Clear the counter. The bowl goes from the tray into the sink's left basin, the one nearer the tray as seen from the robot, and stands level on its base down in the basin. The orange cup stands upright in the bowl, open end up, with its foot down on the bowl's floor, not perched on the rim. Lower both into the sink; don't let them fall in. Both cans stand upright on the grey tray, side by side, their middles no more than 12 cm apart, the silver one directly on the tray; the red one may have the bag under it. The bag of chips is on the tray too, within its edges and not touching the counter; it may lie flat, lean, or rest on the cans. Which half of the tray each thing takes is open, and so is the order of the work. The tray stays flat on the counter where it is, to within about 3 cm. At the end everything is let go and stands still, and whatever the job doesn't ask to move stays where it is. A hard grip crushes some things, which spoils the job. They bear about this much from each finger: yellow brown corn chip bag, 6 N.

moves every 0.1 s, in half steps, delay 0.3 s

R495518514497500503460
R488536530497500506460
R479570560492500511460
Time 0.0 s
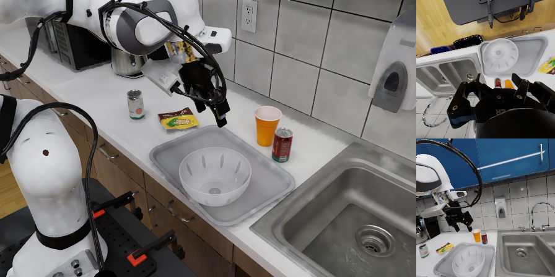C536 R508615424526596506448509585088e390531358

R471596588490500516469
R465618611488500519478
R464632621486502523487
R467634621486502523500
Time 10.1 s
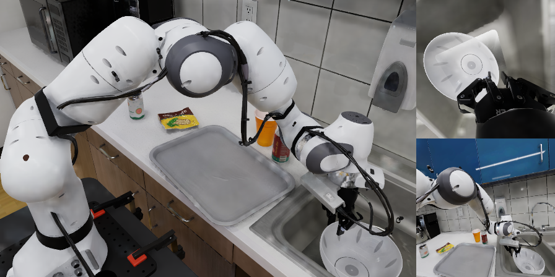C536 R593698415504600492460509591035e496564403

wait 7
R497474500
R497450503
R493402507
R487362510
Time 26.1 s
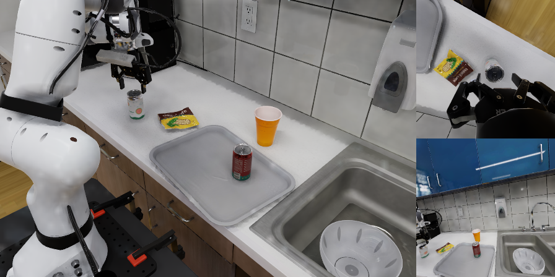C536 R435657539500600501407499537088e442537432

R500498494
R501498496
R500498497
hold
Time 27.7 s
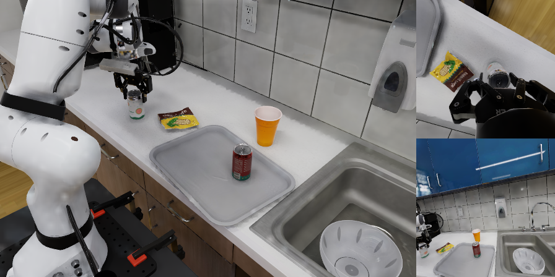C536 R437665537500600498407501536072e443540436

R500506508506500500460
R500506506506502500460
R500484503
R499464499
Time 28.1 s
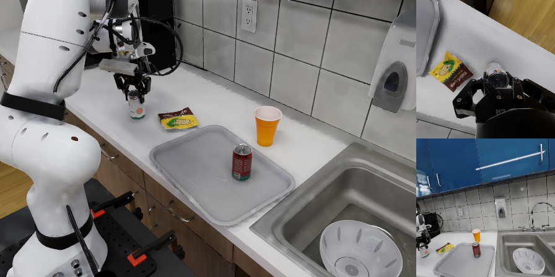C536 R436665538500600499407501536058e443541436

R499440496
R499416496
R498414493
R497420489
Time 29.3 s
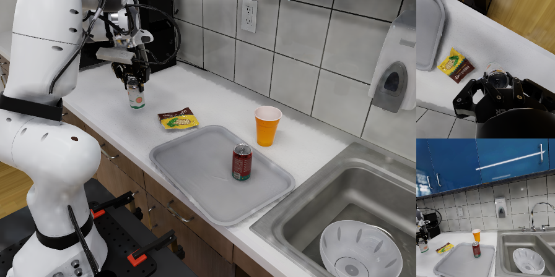C536 R437655540502600502407501538058e441536431

R500490497
R499496499
hold
hold
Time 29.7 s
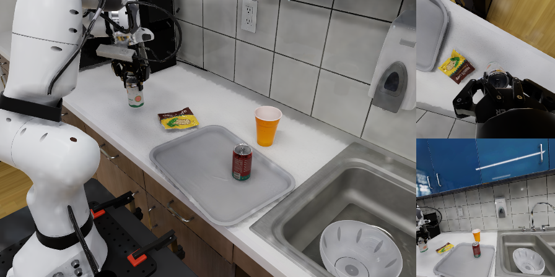C536 R437652539500600500407500536058e441536430

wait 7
R515504481500504500490
R532504461
R562502424501510499490
R587496392503514497490
R606490366504516496490
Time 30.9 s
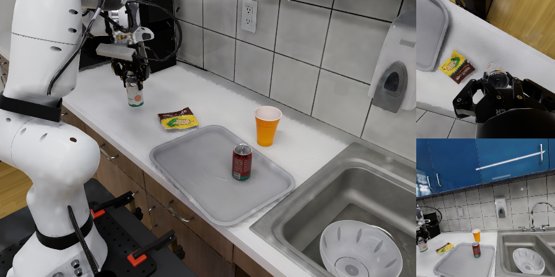C536 R437653537499600499407500537058e441535429

R614488349504518496490
R616486342506518494490
R614486338506518494490
R613488339507518493490
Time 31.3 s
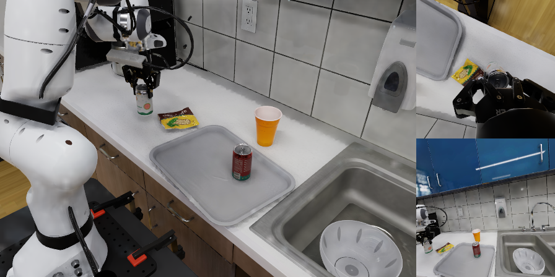C536 R451654522498600497410499544058e441530420

R612488341507518493490
R609488344507518493490
R609488347506518494490
R607488348506518494490
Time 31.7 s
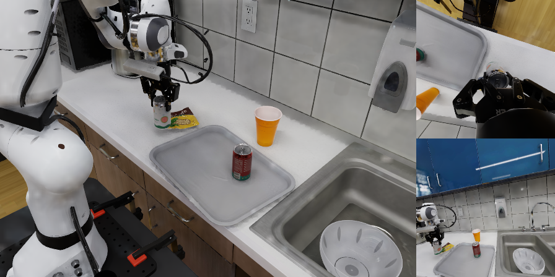C536 R467654502498600497414499551058e438524409

R609490349506518494490
R609490352507518493490
R609492355507518493490
R605492359506518494490
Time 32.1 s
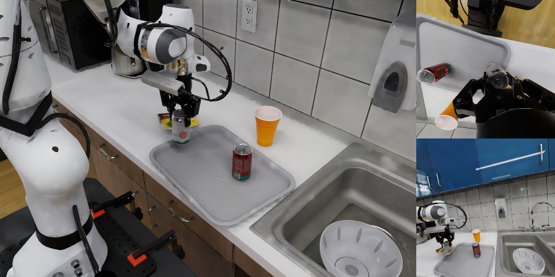C536 R487653477498600497421500561058e434521398

R603494364506518494490
R588514385506514494490
R575534405504512493490
R548554441503506494490
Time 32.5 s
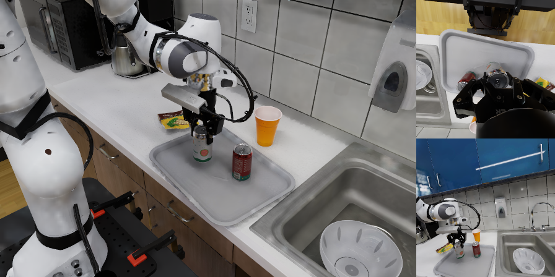C536 R504653454497600498427499569058e433519392

R529568470500502494490
R517566491
R513558498
R511536500
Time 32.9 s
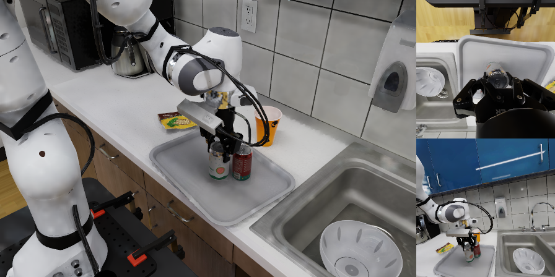C536 R512657443498600500431498573058e435520391

R511520500500500494490
R513506501501500493490
R513504501501500493490
R511504500501500493530
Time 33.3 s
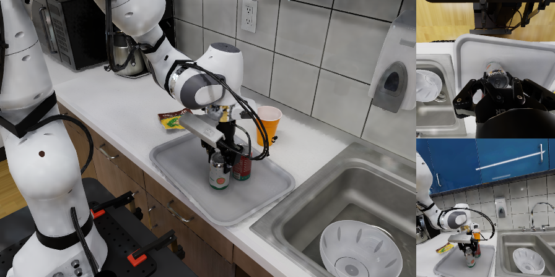C536 R512665442497600500431498572058e441521394

R510504498500500494530
R508504497500500494530
R504504496500500497523
R500506494499502499515
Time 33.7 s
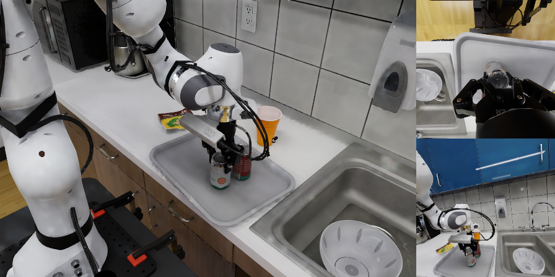C536 R513665442499600500431499572061e441521394

R499506496499502501506
R499504499
hold
hold
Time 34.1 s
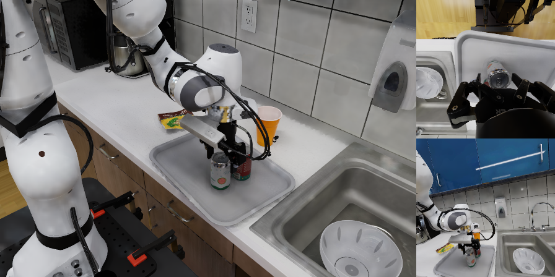C536 R514665442500600500430500572088e441521394

hold
hold
hold
hold
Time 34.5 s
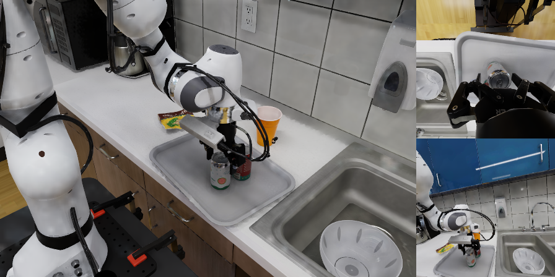C536 R514665442500600500431500572088e441521394

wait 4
R501476501
R500454500
R496420504
R490390507500498500500
R475394534500490500500
R459412563501482499500
R438446604500470500500
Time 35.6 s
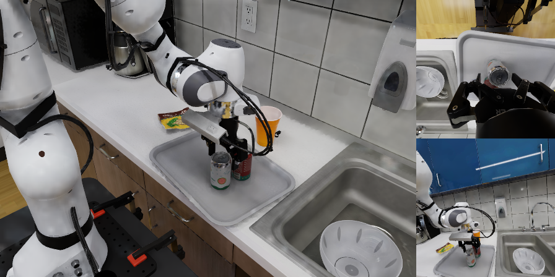C536 R515659443500600500431500572088e438520392

R425474633500462503500
R421496651499458504482
R422508661500458506482
R428520664500456506485
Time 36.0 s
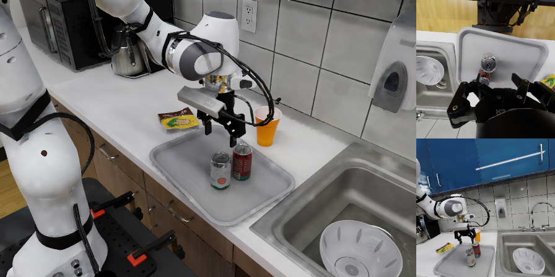C536 R510648455502600500422502563088e432519391

R434530664497456506494
R437538664497456506500
R441542662497454503500
R442546664497454503500
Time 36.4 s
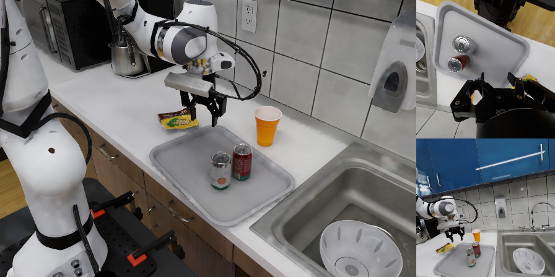C536 R498649479502600501411501545070e436521398

R444546665497454503500
R442546667497454503500
R442548667497454503500
R442546667497454503500
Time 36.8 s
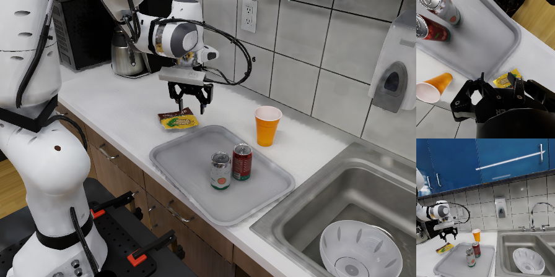C536 R490653500501600501404501527070e443525409

R441546668496452501500
R445546661496454501500
R448548655496454501500
R460556625497462503500
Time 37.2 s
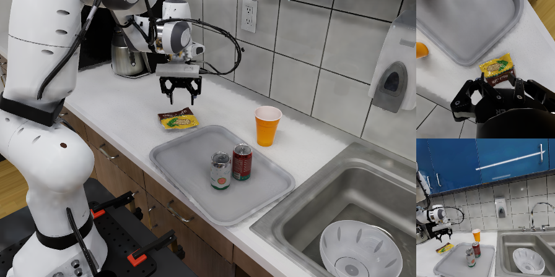C536 R479661527501600502400501503070e450536426

R472564598497470503500
R486558561496480501500
R495546537497484500500
R499524521497488500500
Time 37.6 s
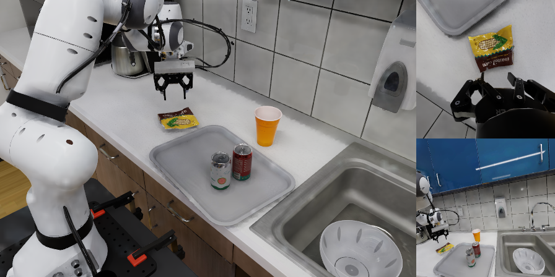C536 R472669546500600502401501486070e454548439

R499506513499490499500
R496494510499490499500
R496490507499490499500
R494492506499492499500
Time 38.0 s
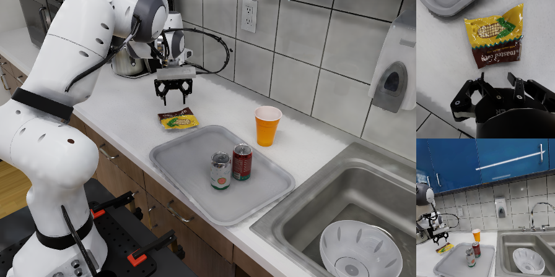C536 R472676549499600501401499484070e455555444

R493492504499492499500
R493494502499494499500
R494496500
R499498499
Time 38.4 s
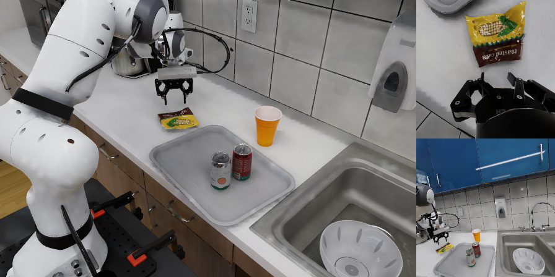C536 R471675550500600501402500482070e455555444

hold
R503498497
hold
hold
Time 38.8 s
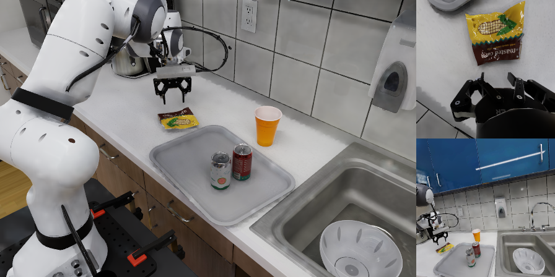C536 R471675551500600501402500480070e454555444

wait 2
R496518501
R494538506
R496550499
R498556493
R505542477
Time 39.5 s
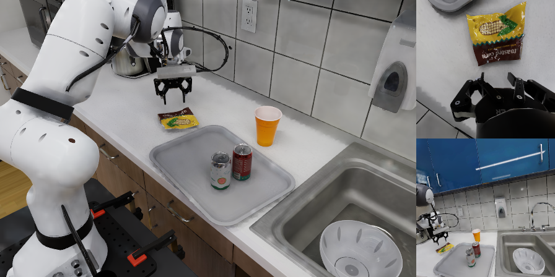C536 R471675550500600500402500480070e455556445

R511528460
R513514443
R514504430
R515496420504498499500
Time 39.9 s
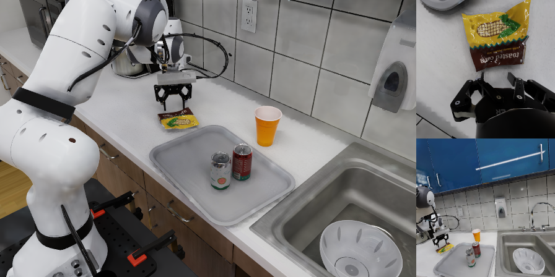C536 R471682547500600498402499480070e455557445

R513490415
R505490414504490499500
R498490412504482499500
R491492411504472499500
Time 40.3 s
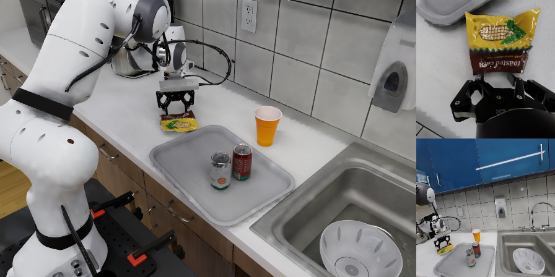C536 R474684539500600498402499480070e456553442

R486492411506466500500
R483492411504462501500
R481490413504460501500
R486484414506462500500
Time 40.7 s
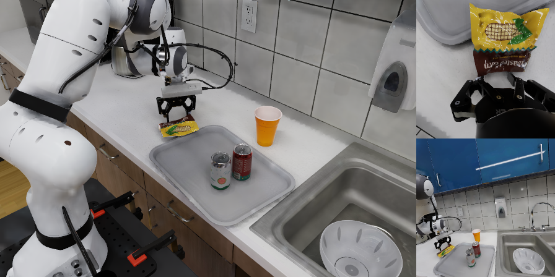C536 R475683530500600498404500472070e457548437

R490480415506466500500
R496472418506472500500
R503468419506476500500
R507466421507480498500
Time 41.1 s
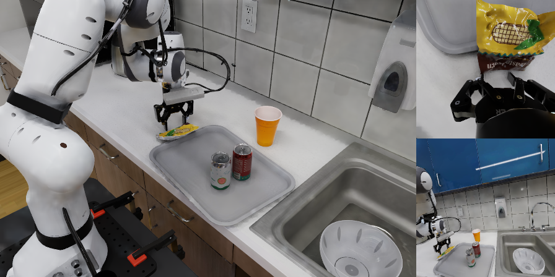C536 R474683517499600498412498452070e457542430

R510466421507482498500
R517476422506488500500
R523484422504494501500
R527494426
